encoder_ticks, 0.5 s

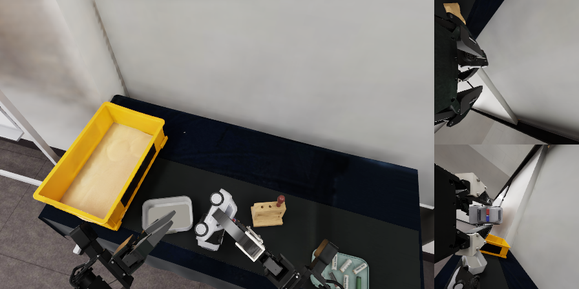R joints -10 -31 52 -80 -92 11 44, 434 100 330, 40 90 18, 39 1 -92, 73. L joints 32 24 -5 -102 79 1 -47, 381 182 386, 79 -53 31, -49 -24 84, 83. Camera 179 20 1058, 51 17 -84, 31 -95 0
1933,1698,2637,1139,1007,2171,2547,73,2416,2323,1989,883,2947,2061,1513,83

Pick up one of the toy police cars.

1933,1698,2637,1139,1007,2171,2547,31,2296,2340,1828,1106,3054,2096,1399,83
